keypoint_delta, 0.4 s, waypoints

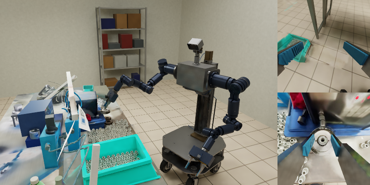R -301 764 1730, -55 82 -16, -29 -1 96, 39. L 369 1006 1176, -59 66 -46, -63 -2 78, 92. Base. Camera 904, 0 34 94, 100 0 0

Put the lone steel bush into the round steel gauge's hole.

R545462516498500503501501495 L500500500500500500500500500 B500500500
